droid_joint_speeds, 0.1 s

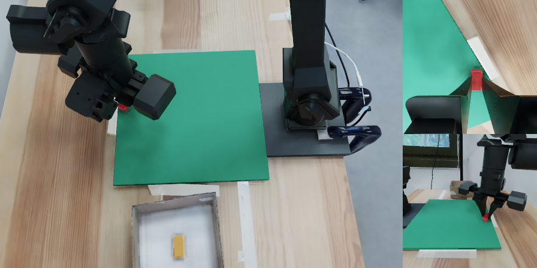R joints -6 106 64 -50 0 -65, 304 -34 18, -3 0 -100, 85 -52 -2, 12. Camera 178 279 574, 0 -40 -92, -100 2 -1

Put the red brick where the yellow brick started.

[0.01, 0.02, -0.03, 0.04, 0.02, 0.00, 0.56]
